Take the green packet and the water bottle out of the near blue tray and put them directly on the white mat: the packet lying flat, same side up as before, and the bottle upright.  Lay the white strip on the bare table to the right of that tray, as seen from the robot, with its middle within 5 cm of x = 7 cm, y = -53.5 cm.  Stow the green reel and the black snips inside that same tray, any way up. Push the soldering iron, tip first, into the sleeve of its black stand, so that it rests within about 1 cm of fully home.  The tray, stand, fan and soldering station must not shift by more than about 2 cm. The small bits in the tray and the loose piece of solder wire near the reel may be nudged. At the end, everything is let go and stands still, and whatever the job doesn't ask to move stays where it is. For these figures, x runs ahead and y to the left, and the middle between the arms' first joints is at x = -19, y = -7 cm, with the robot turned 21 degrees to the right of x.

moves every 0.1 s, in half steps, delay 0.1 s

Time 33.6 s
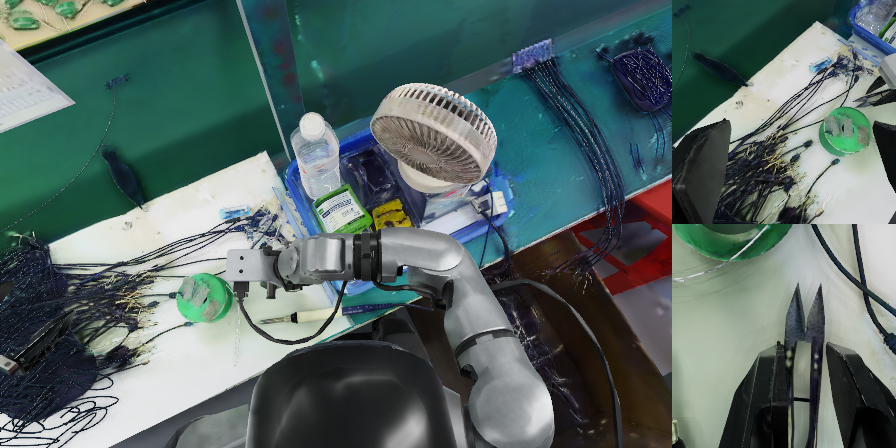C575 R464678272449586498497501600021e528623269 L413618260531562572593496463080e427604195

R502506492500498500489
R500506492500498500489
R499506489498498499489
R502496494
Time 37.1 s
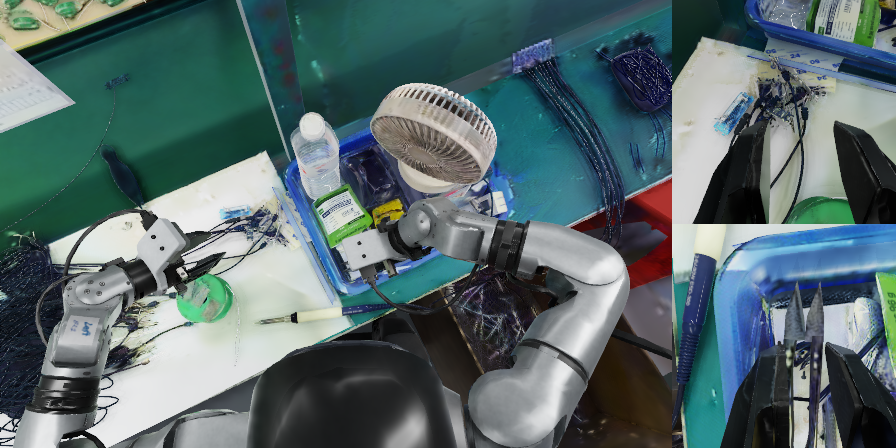C575 R509672276453586480464502593021e566611265 L456654283563561548564494424033e423618215

R506526502 L622582494476532543490
R507518498499500498514 L603586487476526541490
R505510497498500499509 L582590488478520535495
R507508498498502499506 L548576493485510523500
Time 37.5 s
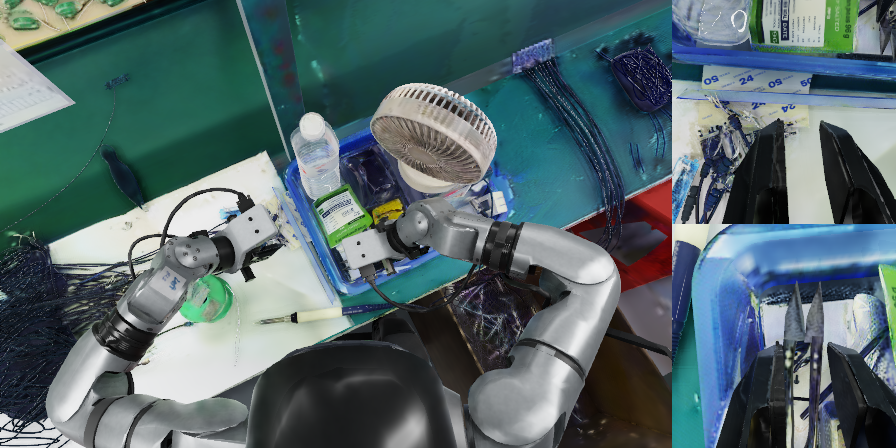C575 R508675277452586481463501593027e565613265 L477665285557576531550498413018e426624233

R505506497 L527554501494504513500
R507506498 L505528504500500508500
R507506496 L504506507
R507506498 L502496507
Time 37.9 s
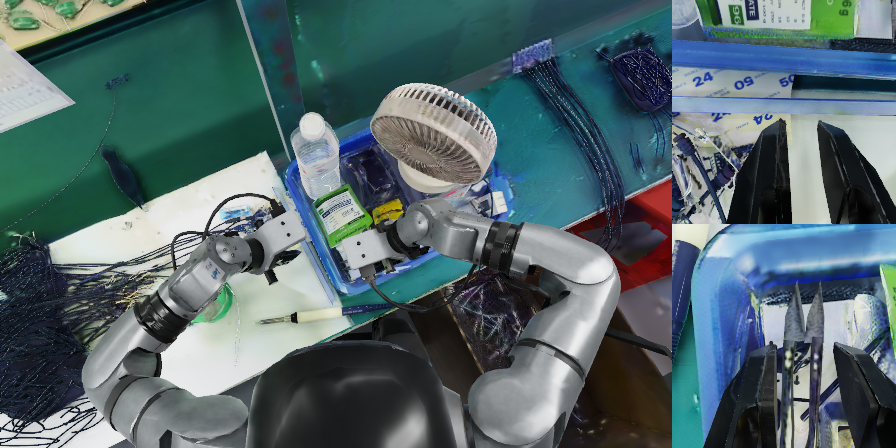C575 R508675277452586480463501593030e565613265 L482675284552582525548496412017e430629239

R504504499 L502494507
L504492507504504501500
L504492507504504501500
L503494505
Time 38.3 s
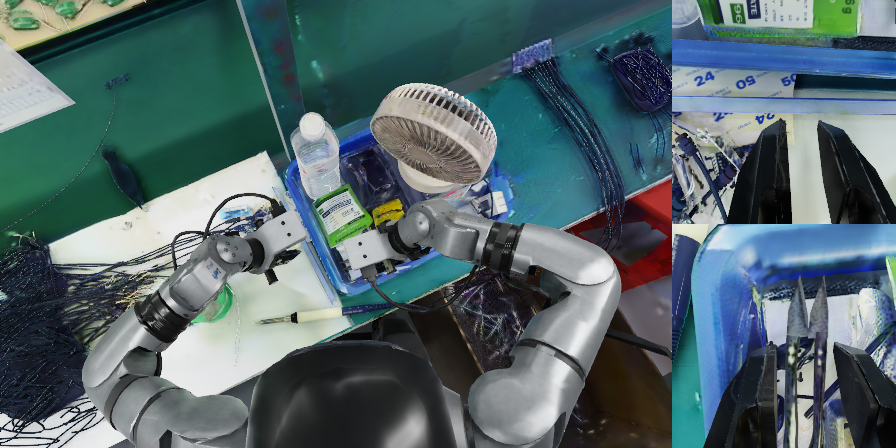C575 R509675277453586480464501593030e566613265 L481674285551582525548497412017e431629239

L501498502
L502498501
hold
hold
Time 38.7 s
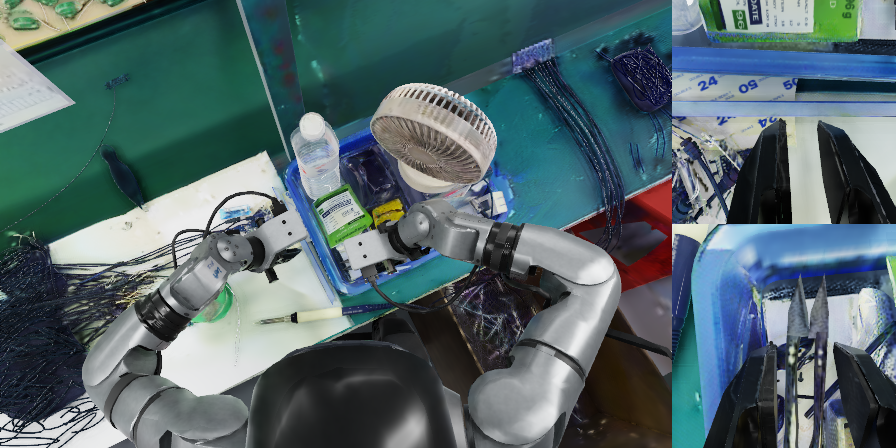C575 R509676277453586480464501593030e566613265 L482674285551582526547498412017e431629240

hold
L505502504
L509506507
L517518513
L520528516
L519528516
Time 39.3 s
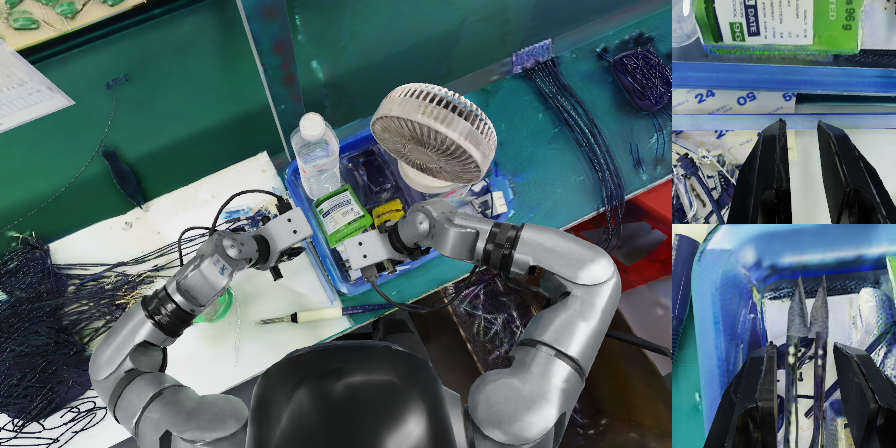C575 R509676277453586480464501593030e566613265 L484675286552582525546498411017e432630241

L511526511
L506520508
L505514505
L499508504
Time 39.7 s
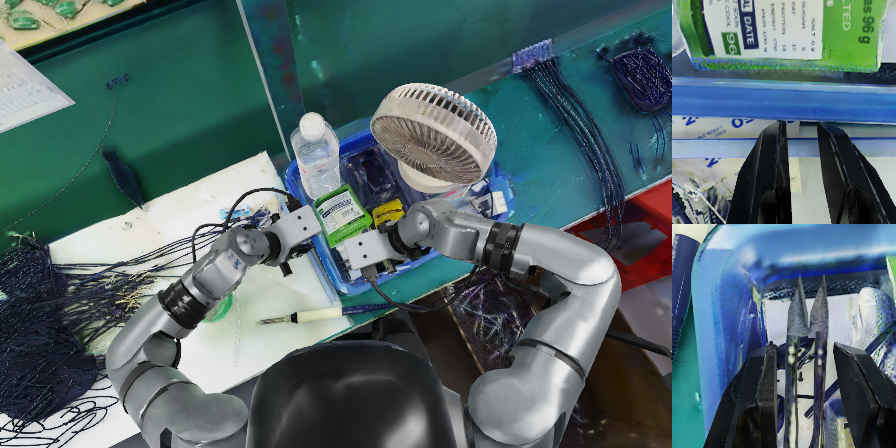C575 R509676277453586480464501593030e566613265 L487679288552582525547498412017e435633243

L499504502
L498504499
hold
L494504498
L493504496
L485502494
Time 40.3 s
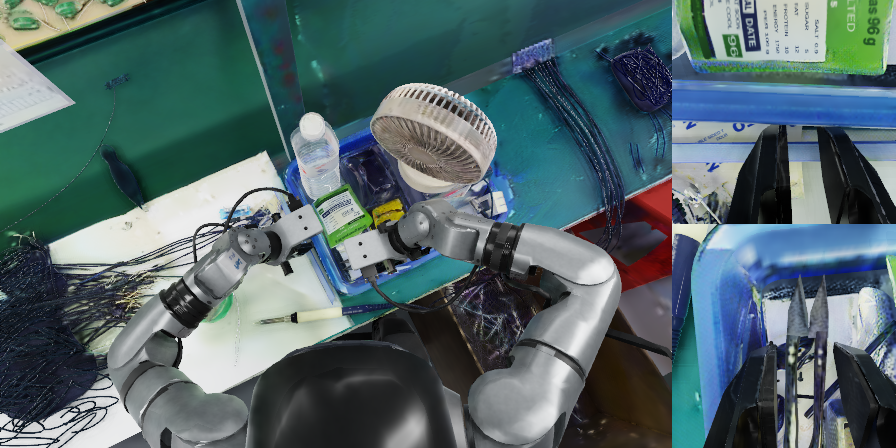C575 R509676277453586480464501593030e566613265 L487680288552582526546498411017e435633243

L478502490
L478502488
L482504489
L490504491
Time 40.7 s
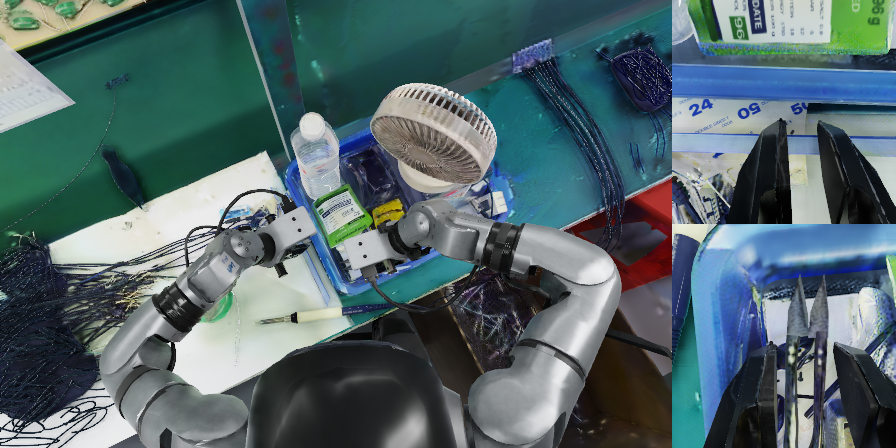C575 R509676277453586480464501593030e566613265 L485679288551581527547499412017e434632241

L494504492
L496504493
L496504493
L496504493
L495504495
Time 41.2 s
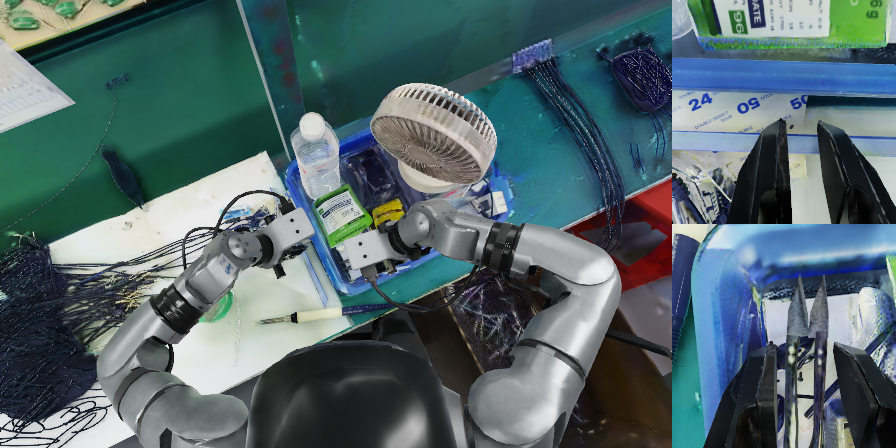C575 R509676277453586480464501593030e566613265 L484679287552581527546499411017e433632241

L497504495
L497504497
L497504497
L497502497
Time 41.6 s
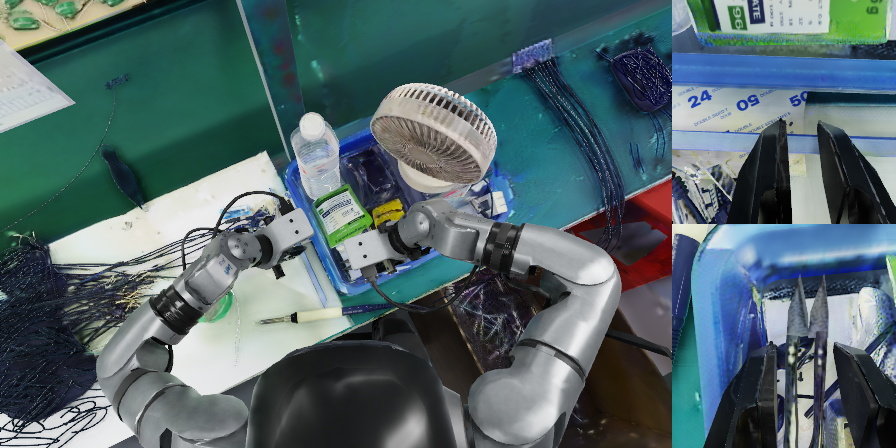C575 R509676277453586480464501593030e566613265 L484680287551582526547499412017e433632241

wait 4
R500488500 L500492500
R500474500 L502484501
R496452499500504500500 L493458496
R488434499497510503500 L485432494
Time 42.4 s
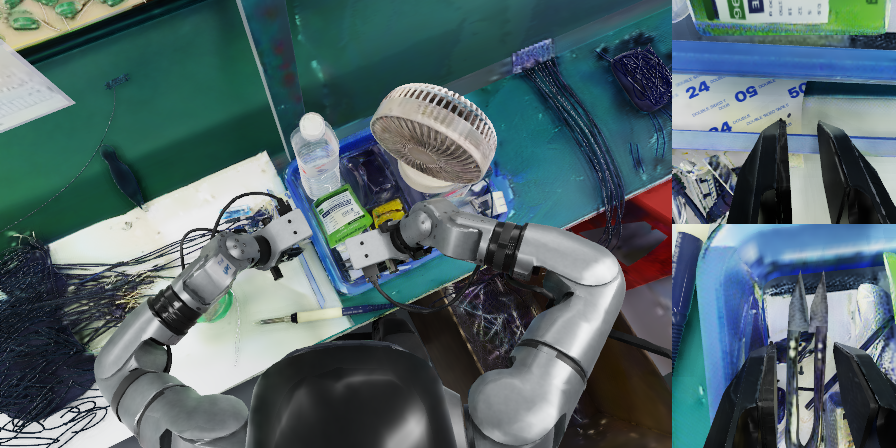C575 R510674277453586481465501593030e566612264 L482679286550583525548498412017e432631240

R474444497493532509500 L468406495513492489500
R461460498490552512500 L459396497520484481500
R453478497490568514500 L446390501533470472511
R451486497487576515500 L442382513543462464511
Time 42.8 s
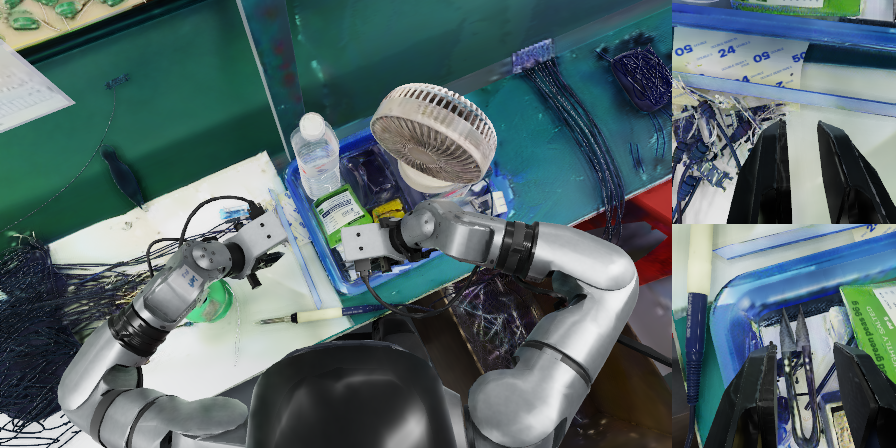C575 R505666277446583490485502599030e568610264 L473668282550581530555497417019e426625232

R449488496487578517495e484574483 L434374521550456462516
R449486498487580517495e475586478 L429362532556454462511
R451482503490580514500 L422360532559452467518e525520401
R454482508492578512500 L416364524557452468513e538534415
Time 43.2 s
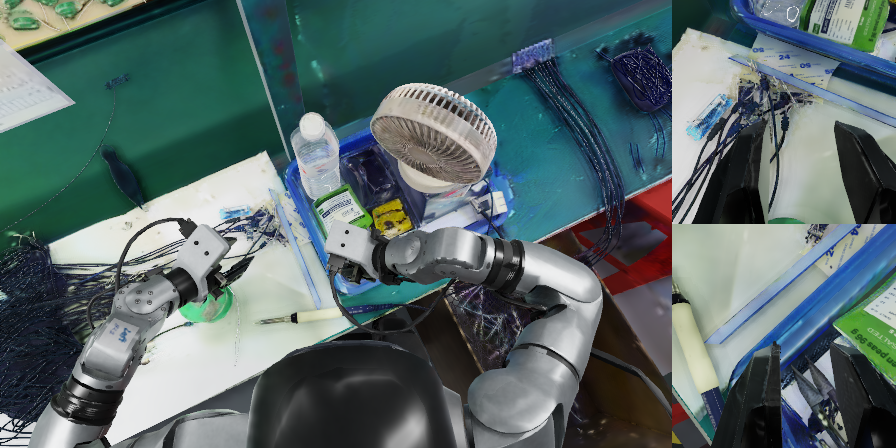C575 R496665277439578512533511594026e564622261 L461653281552562559576497435039e424620211

R453494506499574504500 L427390515544462477514
R452504509505572495500 L440414506534470482508
R453518512514568479495 L468448504522484489500
R457534511518566466495e371556472 L485472502512492495500
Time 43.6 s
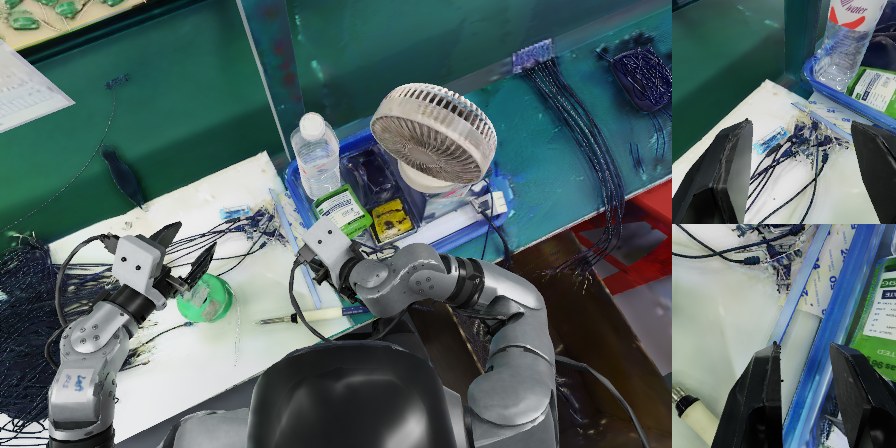C575 R487665279449576540571510570025e553635257 L449638283543540581589498454055e429625201

R466534511518552466500e386538470 L499484504506500500500
R480528513517542469500 L499490502
R497516512514522479500 L499492502
R494506500507508491500 L499492502
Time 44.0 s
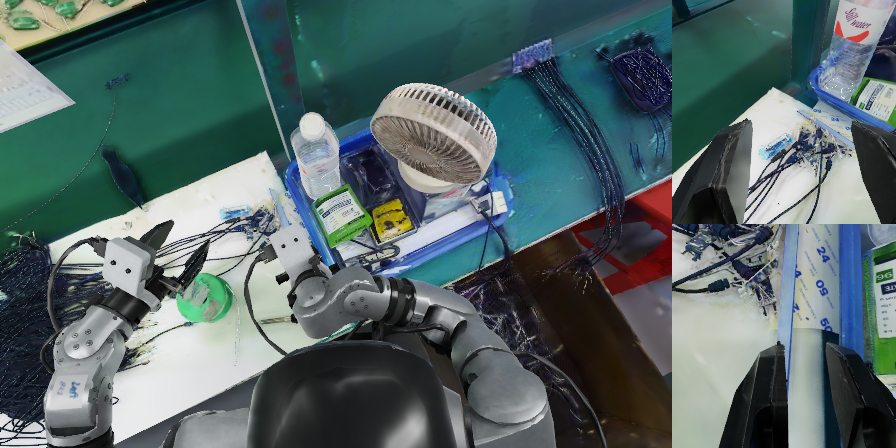C575 R481670282479579558589491545022e535641254 L448636284542537583590498456055e430625200

L499494502
R490496493 L500496500
R490494493
R488494492
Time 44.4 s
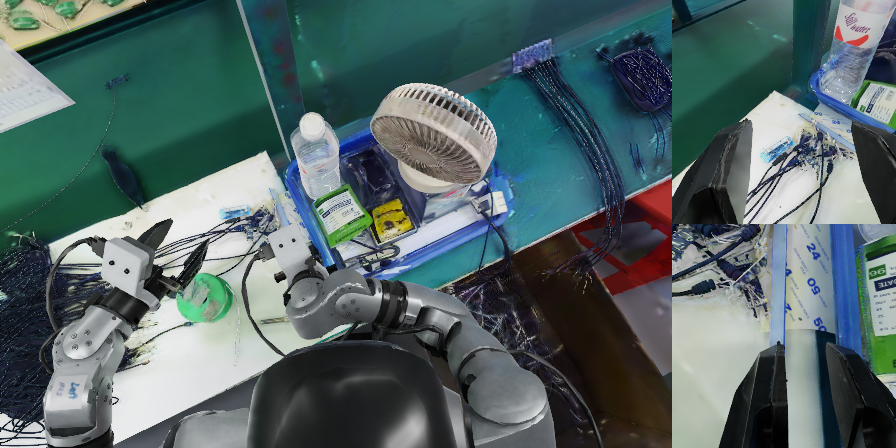C575 R482671283483578560590487542022e534641253 L448635284542536583590499456055e430625200

R491494493
R493494496
R496496499
hold
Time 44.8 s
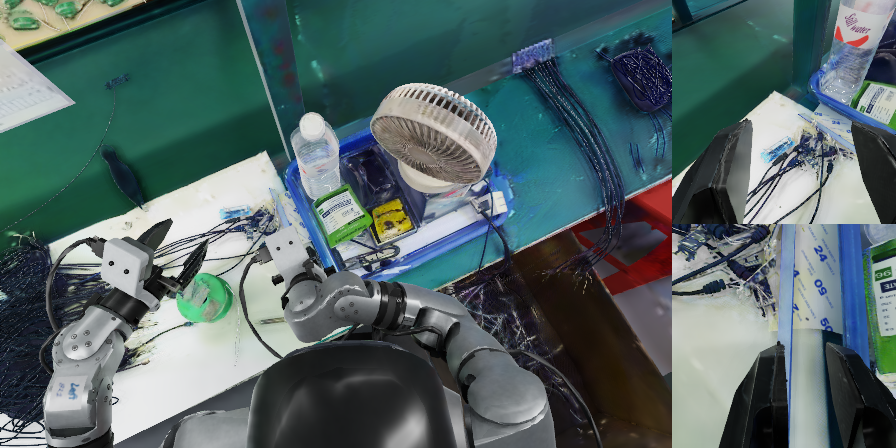C575 R481671282482578560589487543022e533641253 L448635284542536583590499456055e430625200

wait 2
R496508499499500502500
R494516500499502504500
R491532502496504507500
R492544500495506509500
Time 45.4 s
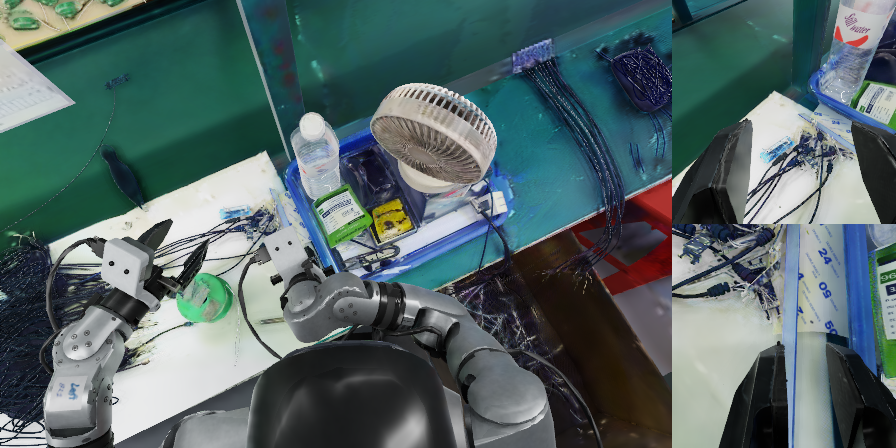C575 R480672282480577560590489543022e533641253 L448635284542536583590499456055e430625200

R494542500496504505500
R497536503
R499524502
R500518500e499508483
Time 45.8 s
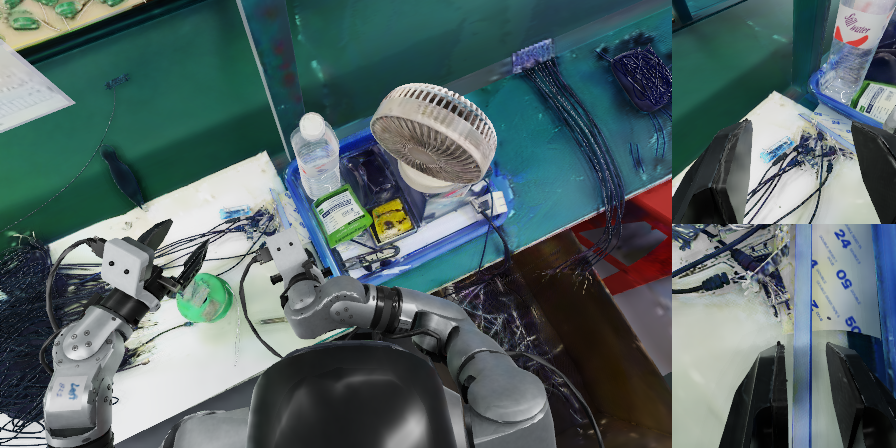C575 R479678282479578560590492542022e533642251 L448635284542536583590499456055e430625199

R502512499e498508485
R502506501
R506506500499500498485
R506508500499502498485
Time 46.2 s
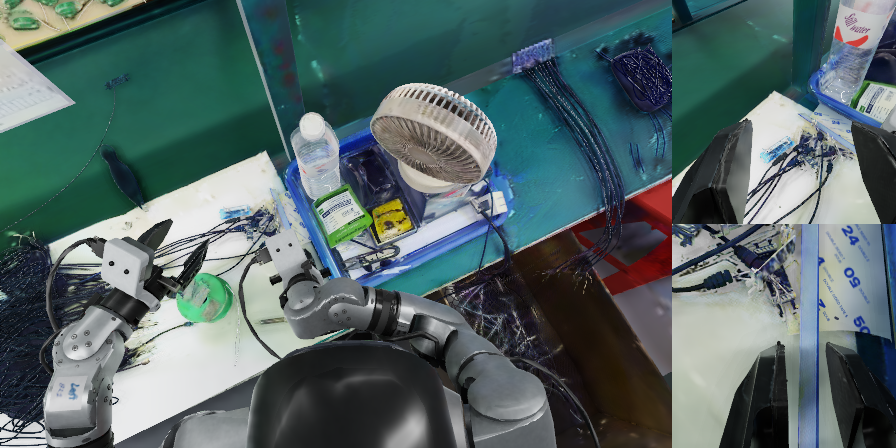C575 R478679282478577560590493542018e533643250 L448635284542536583590499456055e430625199

R504506499498502499492
R506506500
R506506500
R504506499
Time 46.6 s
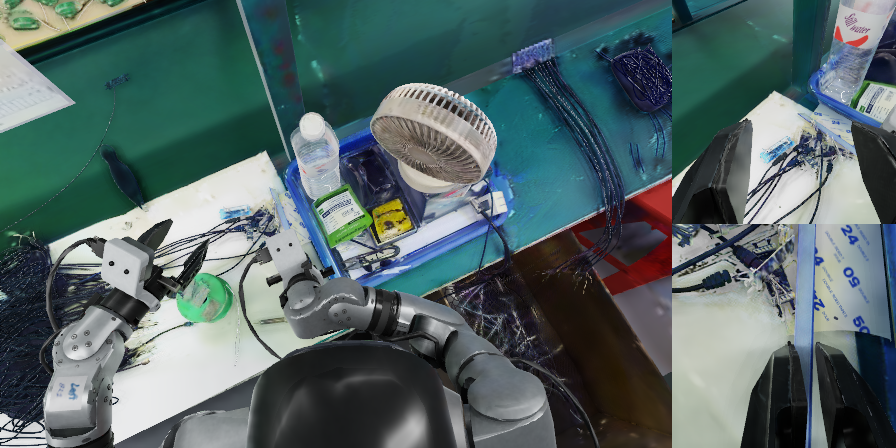C575 R478679282478577560591493542010e533643249 L448635284542536583590499456055e430625199

R504500499
R504496501
R502478501498498499490
R499462502499496502490
R493434502499486510490
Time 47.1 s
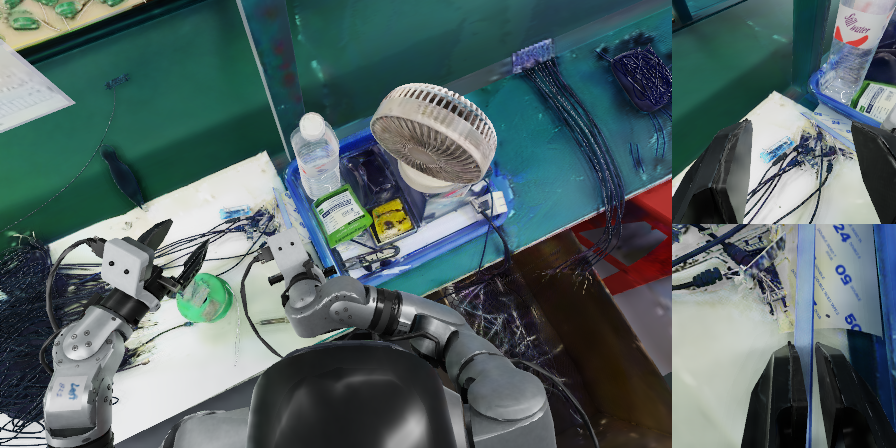C575 R480678283480578559591492541010e533643250 L448635284542536583590499456055e430625199

R489416501502480515490
R490420499502480515490e505494512
R487432494500482515490e498496508
R490456497499490510490
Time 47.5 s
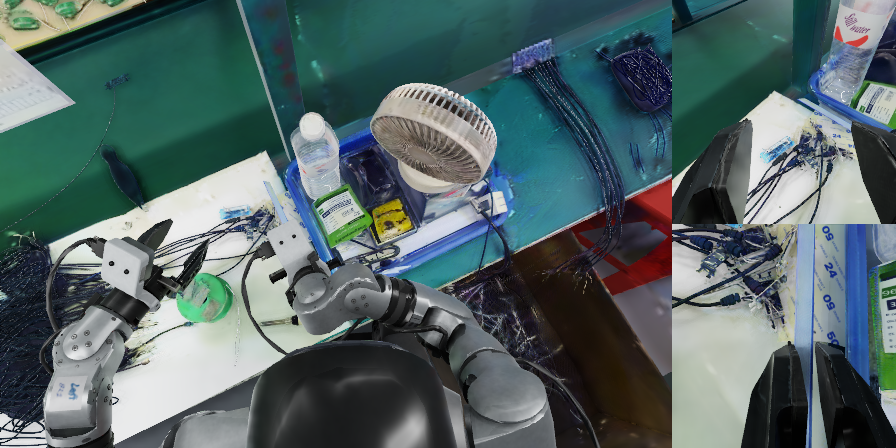C575 R479667283471577557587496549010e535642252 L448635284542536583590499456055e430625199

R492476498500494506490
R494486500
R492488500
R494488500
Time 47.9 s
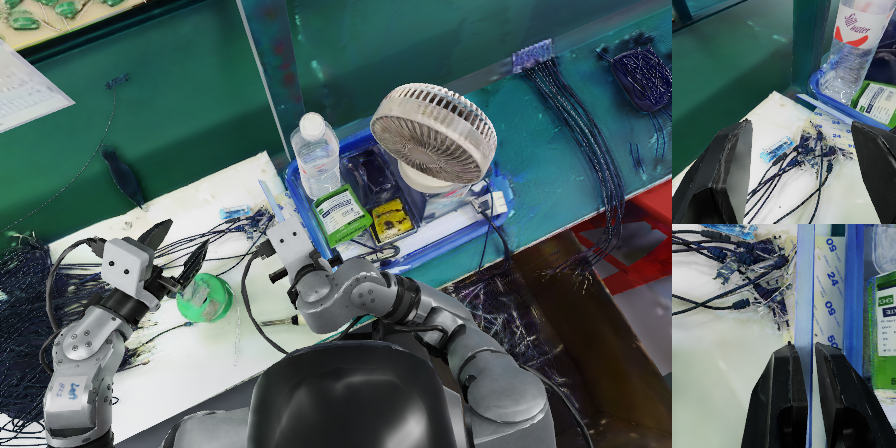C575 R479664282468577556586499551010e535642252 L448635284542536583590499456055e430625199

R494490500
R494492500
R496494501
R496496501499500502504
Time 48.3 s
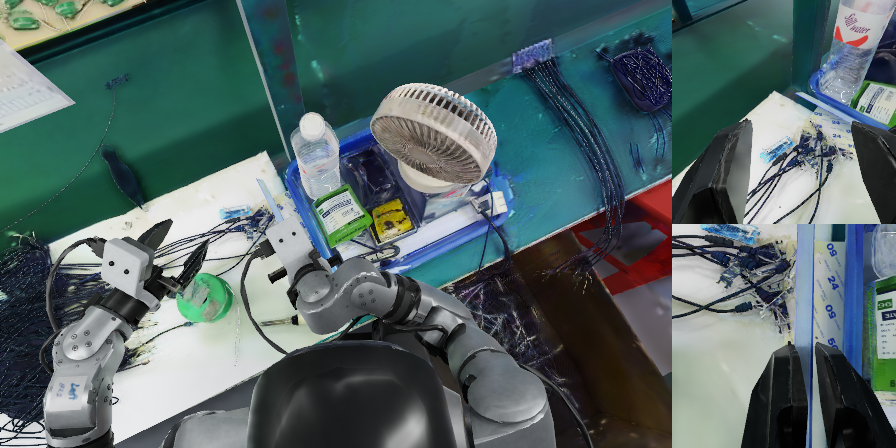C575 R479663283467576556585499552010e534641253 L448635284542536583590499456055e430625199

R498498499499500502490
hold
R500500500500500500504
hold
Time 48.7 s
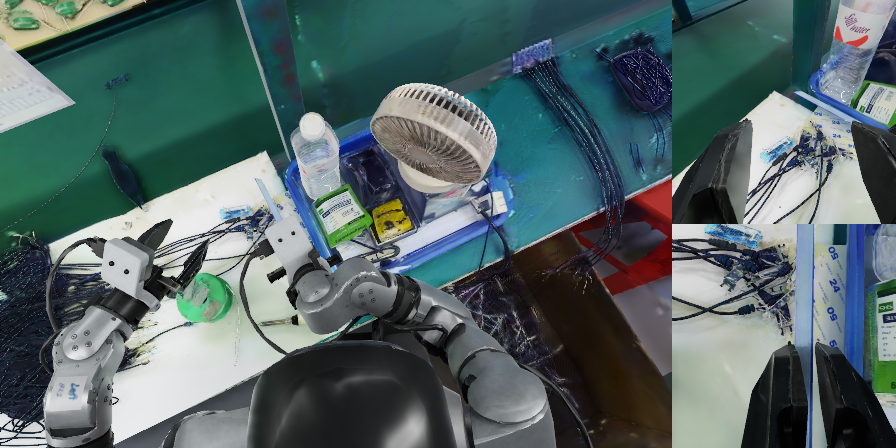C575 R478663283466576556585499552010e534641253 L448635284542536583590499456055e430625199

R500502500500500500490
R516500496497492503490
R531498494495484509504
R563492482489468518500
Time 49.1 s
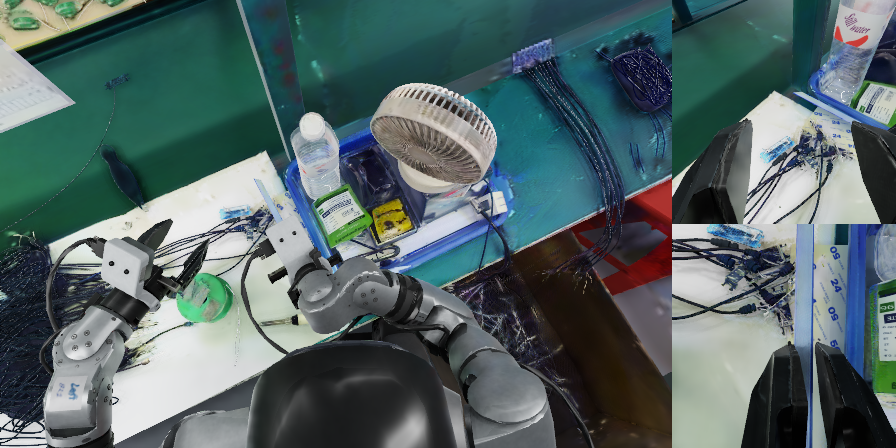C575 R480663283464576555584501554010e538641253 L448635284542536583590499456055e430625199

R582486475484456527490
R602476470486456527490
R604468469490462528504
R618466473500478521500
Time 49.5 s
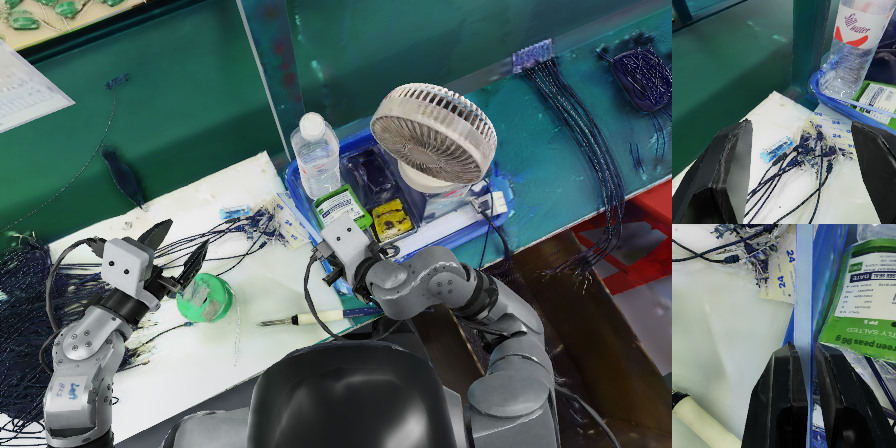C575 R496662279445574538570517570010e559637249 L448635284542536583590499456055e430625199

R629464484511492513490
R637460492516502509490
R641456502521506506504
R645452509526508505500e532418362
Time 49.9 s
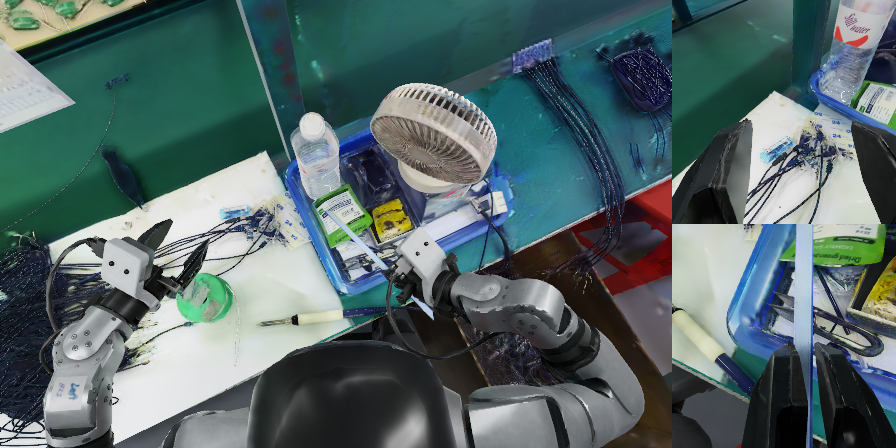C575 R519659272437570533565524572010e578625229 L448635284542536583590499456055e430625199

R648450512529508502490
R654452514529508500490
R660458507526508497504
R652468520524514496500
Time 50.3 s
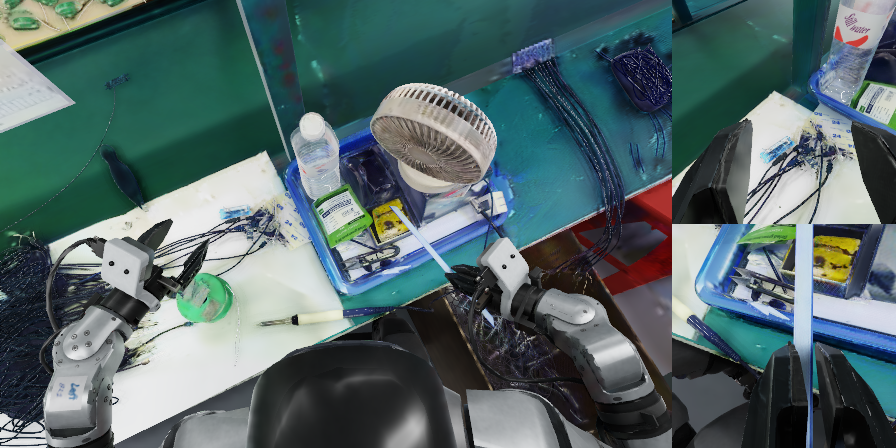C575 R543652270435562543567521571010e581614208 L448635284542536583590499456055e430625199

R645476530520518495490
R621492565518528495490
R603502593519536493504
R580524609508542488500 Le497490497
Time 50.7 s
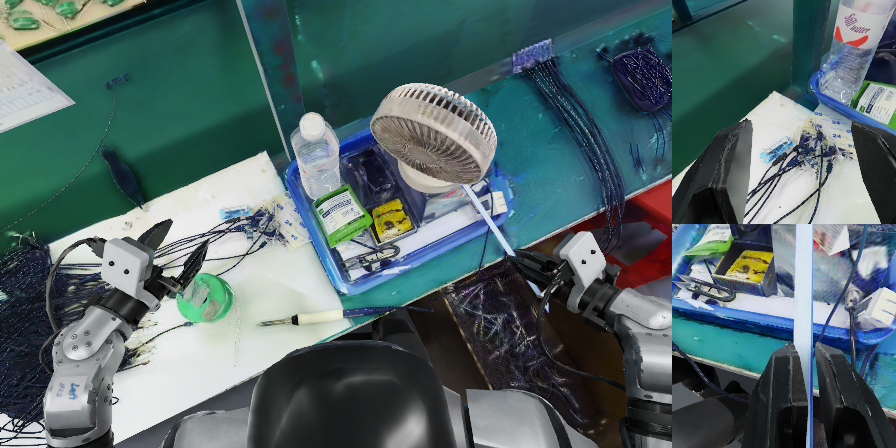C575 R564648279441555559575511565010e580615208 L448635284542536583590499456055e430625199

R573544610495546482490 Le497488497
R564564605477548477490 L514494510502498499500
R563576603470550475504 L528490520
R562584596464550473500 L565482541505496495500
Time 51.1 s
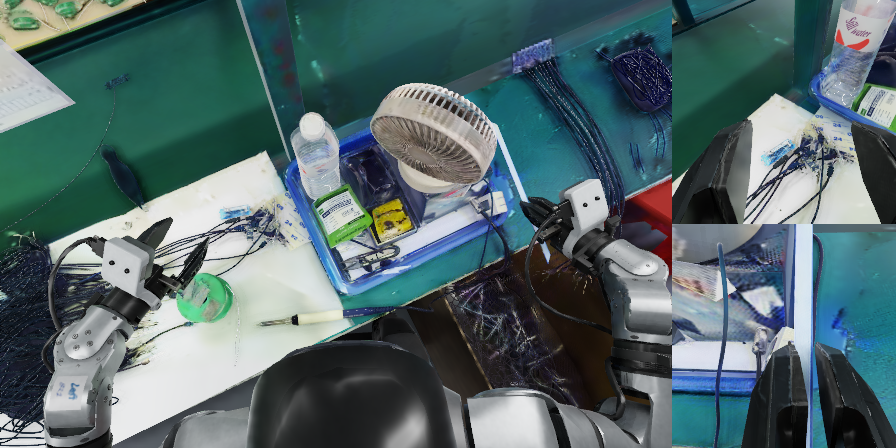C575 R572653301461557572589504546010e581621224 L449634285541535584590499457055e429624201

R565588593460550472490 L593476555506494493500
R563592578461546475490 L614474561507492491500
R562596561465542476504 L616482559501492490500
R553592527474528480500 L620486552498492493500
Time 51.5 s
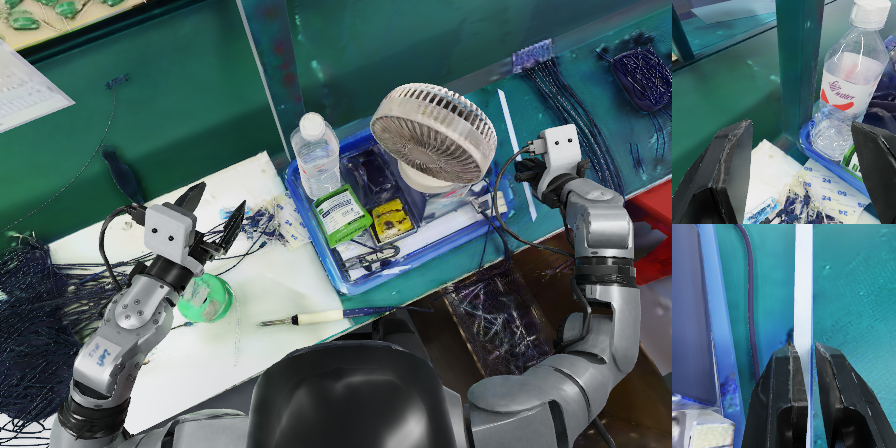C575 R577665322485572568598500522010e575623247 L464625296539524589592500460055e427627216

R542580505485516486490 L620492546495490496500
R535554493493508490490 L600504530493492502500
R524528496498504493504 L574514518490494506500
R521508498500502494516 L533518509492494506500
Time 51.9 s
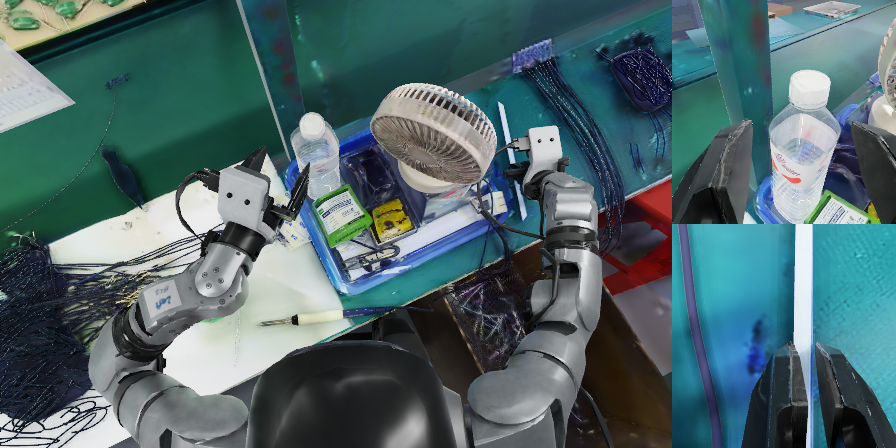C575 R581678324495578562599496513010e568624256 L484619305536519591593497464055e432629241

R515500498502500494515 L513512504495496505500
R512494501501500496511 L499510502
R510494501 L499502502
R513496499
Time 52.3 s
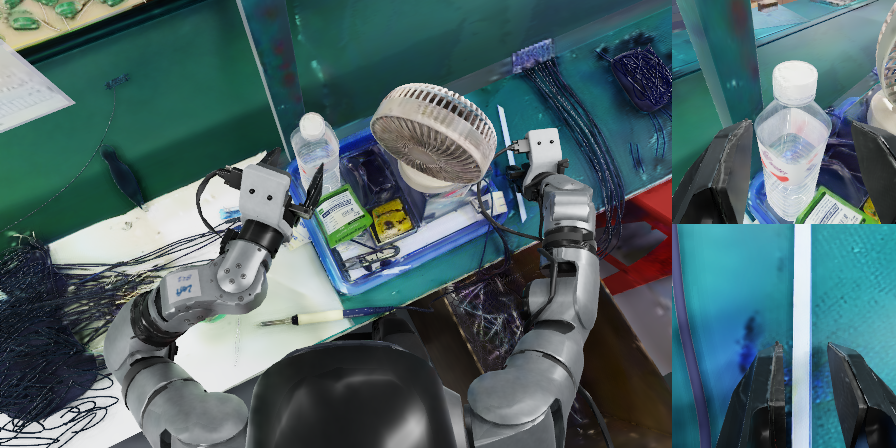C575 R582679324495578562599495513024e567625257 L487621305534523591594498466055e435630245

R512494501 L499498504
R510494501
R508496500
R506496500
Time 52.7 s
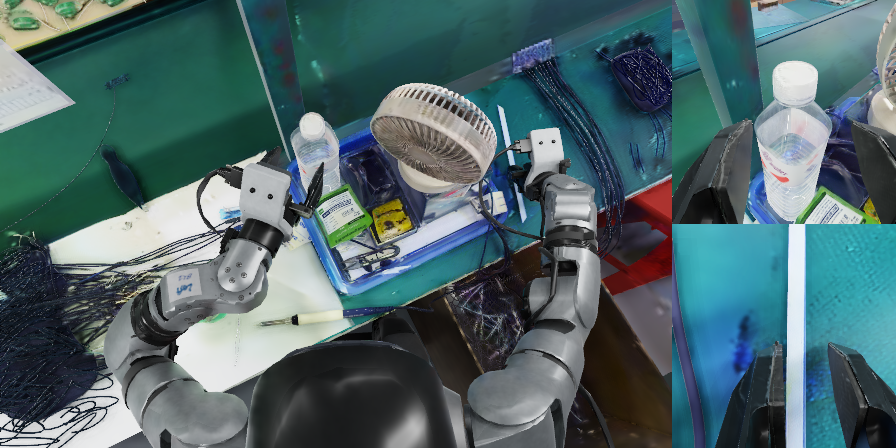C575 R583679324496578562599495513024e567624257 L487621305534523591594498466055e435630246

R504498499
hold
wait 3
R502482494 L502500509
R505464491 L505502518
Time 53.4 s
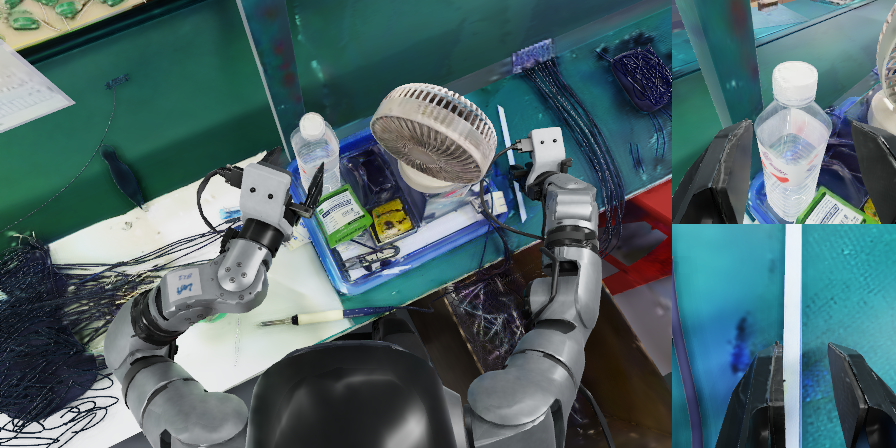C575 R583678324497578562599494513024e569624256 L487621306534523591594498466055e435630246

R498440464502494509500 L512504539
R484430439505486518500 L517508552
R466422412510474525500 L517512559500500500492
R447418406518464534500 L513516558500500500492
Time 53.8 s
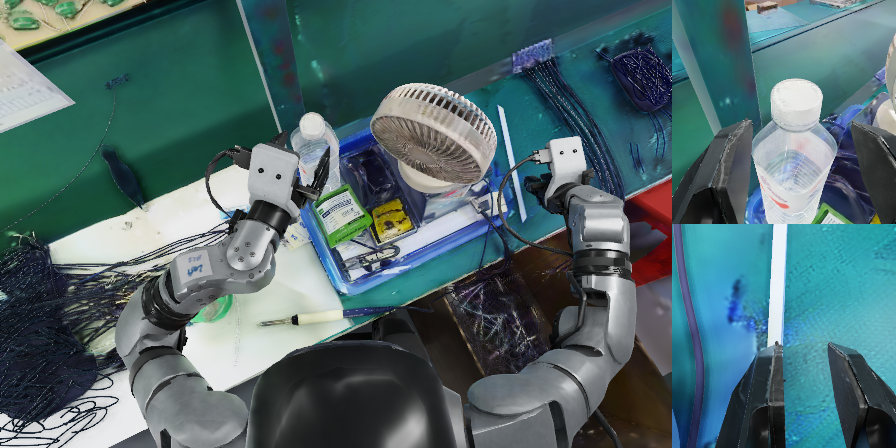C575 R586671314493579560598496517024e576622245 L490621312534523591594498466054e438630250

R434412409524458532500 L509510542500500500491
R427404419532454528500 L507504529
R418396429536452518507 L504500514500500500474
R419398432540450513507 L505498505502500499476
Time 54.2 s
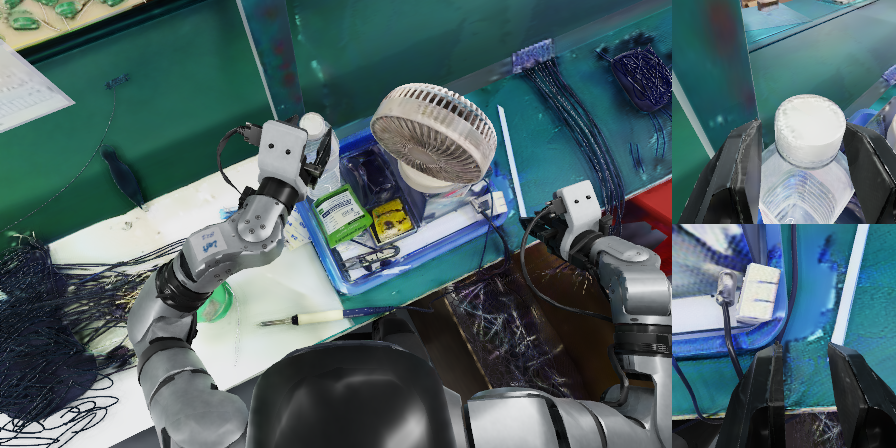C575 R576661293466573560591510540025e582617223 L491624319533524591594498466039e441630253

R418400429541450509507e481492405 L504494501502500499486
R421406424539452509500 L502494501502500499488
R442424434532462503500 L502486501501500498488
R457440446527468501500 L502476501502500499488
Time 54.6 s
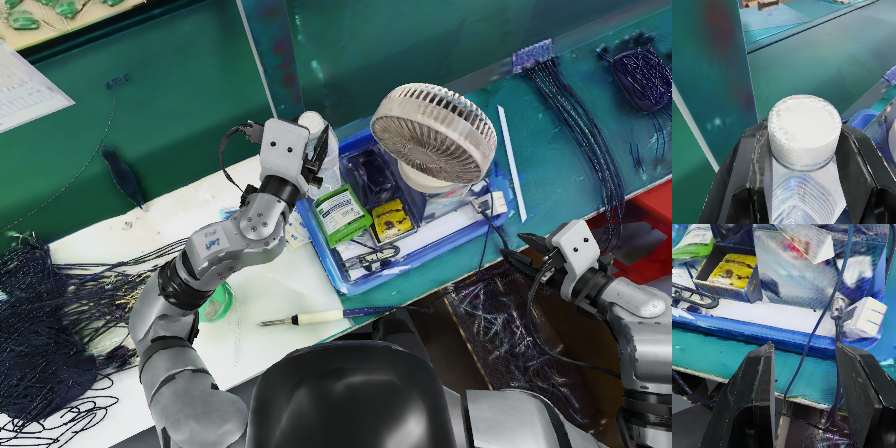C575 R561647279442557558574506567033e580615208 L491624320533524591594499466033e441630253

R481464472516484500500 L502452499
R497482487508494500500 L501432498
R507494496 L501436498
R509498496 L501454496
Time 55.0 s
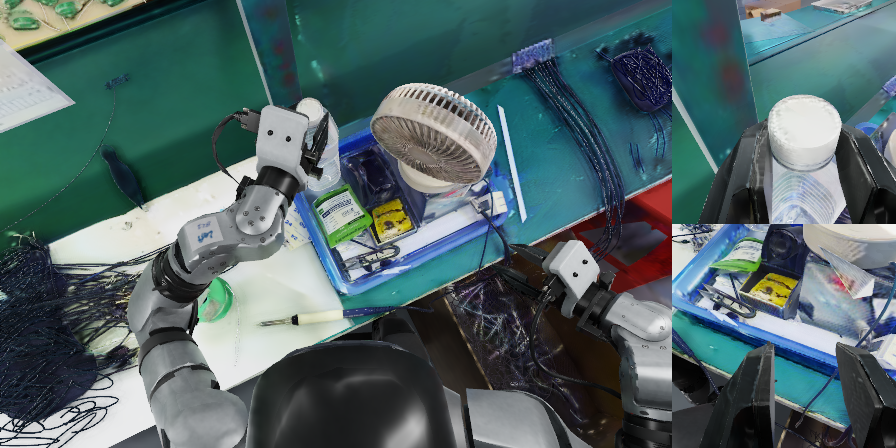C575 R556641274435551556565500576033e578615203 L492615320533522592594500467033e442626257

R511500497 L501476498
R511500497500506500500 L501488498
R511500499
R506500500 L501496498
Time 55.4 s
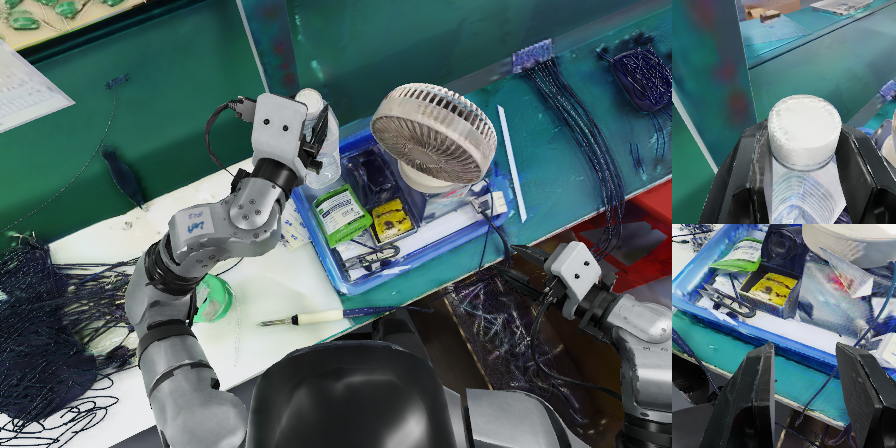C575 R556641274435551556566500575033e578614202 L491611320533523592594499467033e443623259

R504500499 L501496498
L501496498
hold
hold
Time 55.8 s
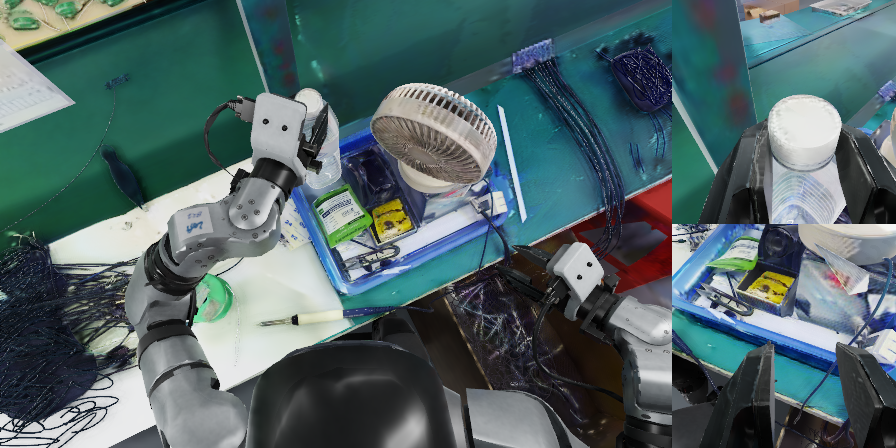C575 R557641274436551557567500575033e578614202 L491611320533523592594499466033e443623259

hold
hold
R489506503506494493500 L483498495498502501490
R476512506510488486500 L464498488
R447524512522474473500 L423498477495506505490
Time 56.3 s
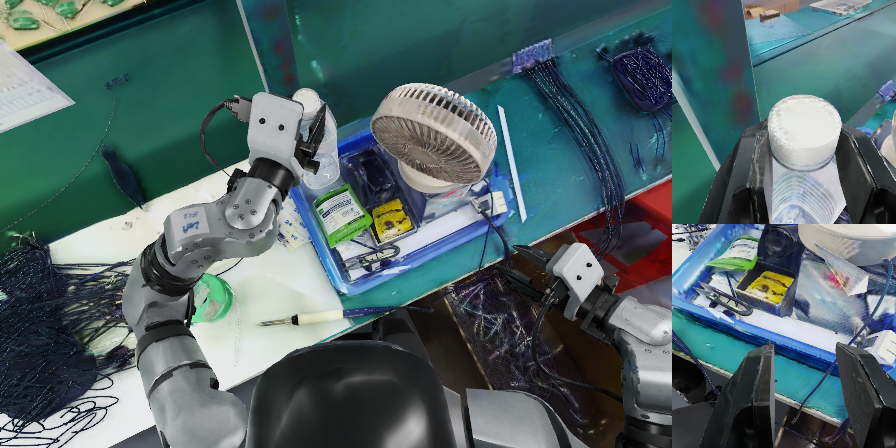C575 R557642274436552557566498575033e578615202 L489611319533523592594499466033e441622257

R425532516532464465500 L399498468492508506490
R412540517538456459500 L385504480496506505490
R409544514539454457500 L396510494
R407546514537454456500 L404524523508498494490
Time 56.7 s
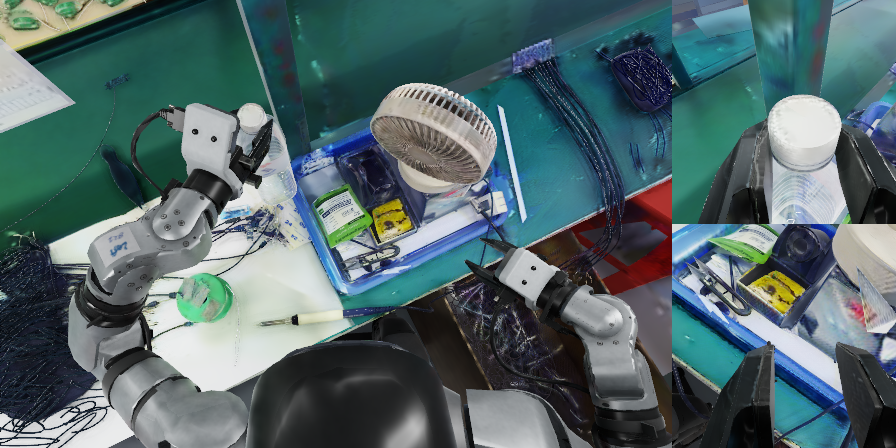C575 R546647277437555555547471583033e578619205 L473613315536529589593500463033e430620247

R405546513538454454500 L405528542513490491490
R406546511538454454500 L435534538512492493490
R406546509538454454500 L456538525509492498490
R410548510534456451500 L480534513506496500490
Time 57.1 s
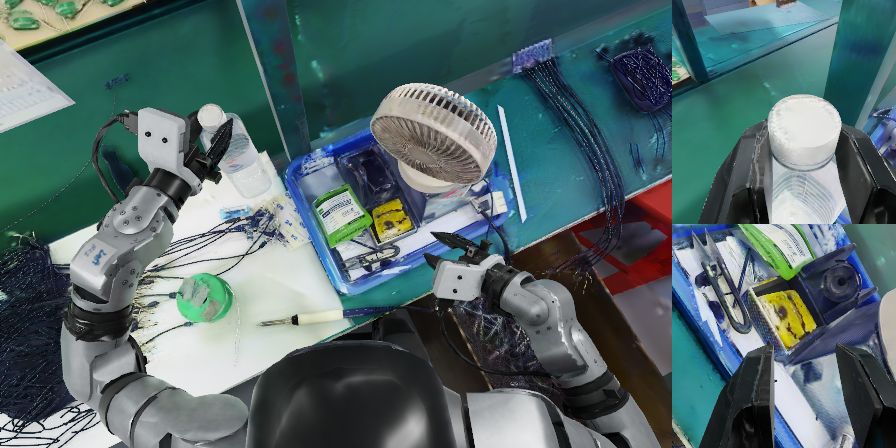C575 R531654281438559552513442580033e578623214 L459620320534525591594497465033e428624239

R410550508535458449500 L492532506
R411550506533460447500 L495520503
R412550504533462447500 L496514501
R429544503527470454500 L496508501501500502526
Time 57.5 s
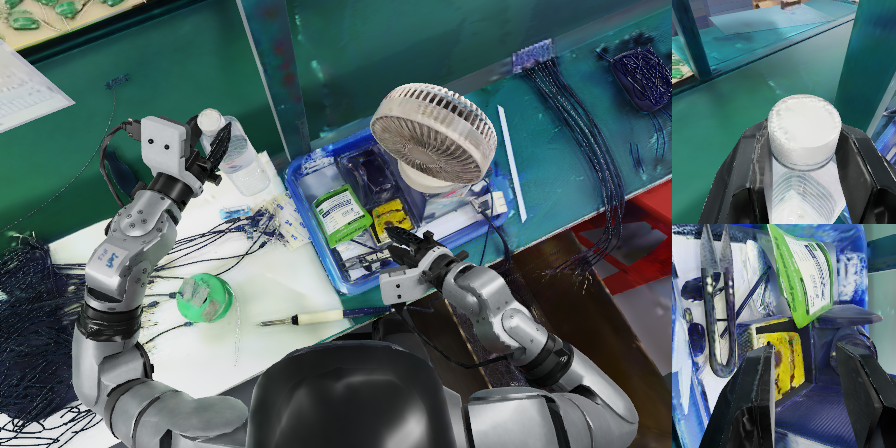C575 R516662285444564552476427564033e576631227 L458625321534523591594497466033e428627237

R446538500521476462500 L498506501499500502526
R470522496513486477500 L498504499499500502518
R485508496507492490500 L496506499
R493498496503496497500 L498504499
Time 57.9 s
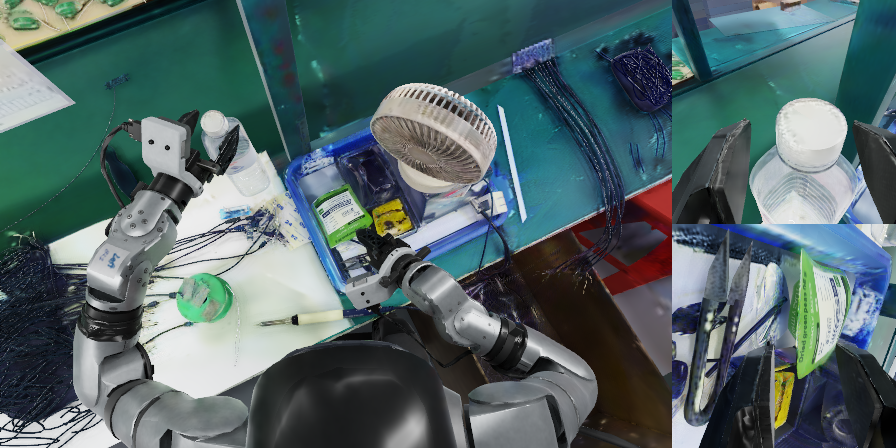C575 R509668286451569553454428552033e569636235 L458625321534522591594497466057e428627237

R490494497 L496504499
R490494497 L496504499
R490494499 L498504499
R492494500
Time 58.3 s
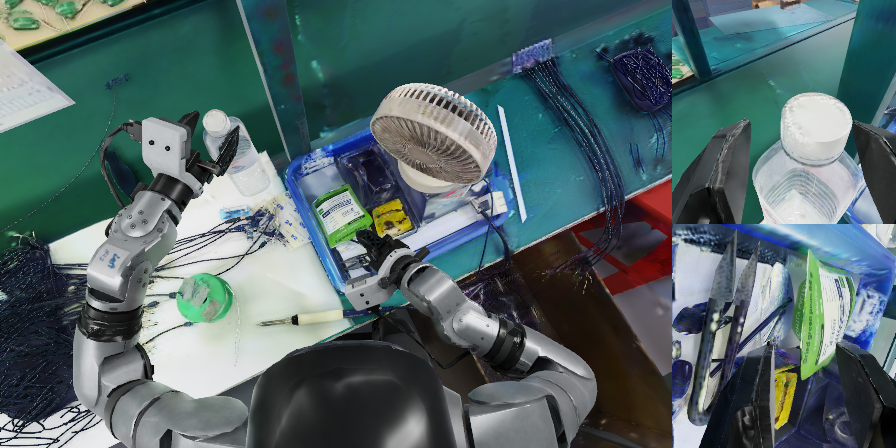C575 R508668286452570553453429552033e569636235 L458625321534523591594498466057e428627236

R494494498
R496496499
hold
hold
